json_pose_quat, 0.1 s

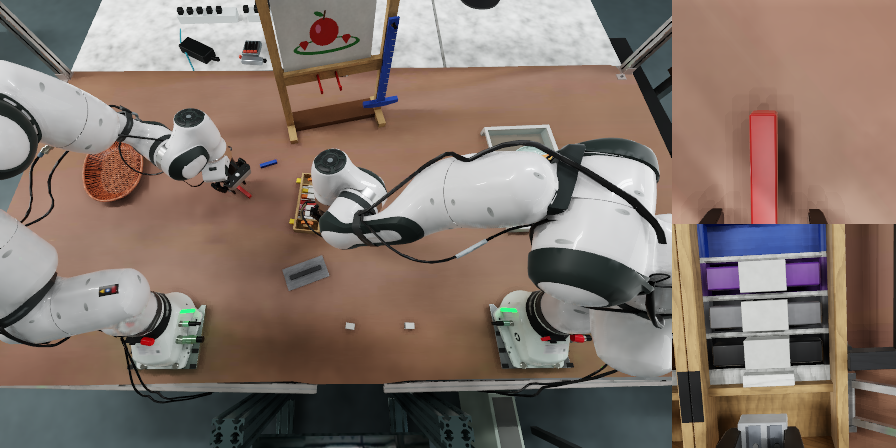R 279 40 59, -1 1 -100, -12 -99 -1, 23. L 443 381 15, 0 0 -100, -78 63 0, 45. Camera -58 18 928, 36 1 -93, 0 -100 -1
{"right": {"position": [0.279, 0.040, 0.059], "rotation": [0.003, -0.998, 0.061, 0.003], "gripper": 0.023}, "left": {"position": [0.443, 0.381, 0.015], "rotation": [0.002, 0.430, -0.903, 0.001], "gripper": 0.045}}

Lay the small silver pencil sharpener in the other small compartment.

{"right": {"position": [0.282, 0.041, 0.059], "rotation": [0.002, -0.998, 0.061, 0.000], "gripper": 0.000}, "left": {"rotation": [0.002, 0.431, -0.902, 0.000], "gripper": 0.044}}
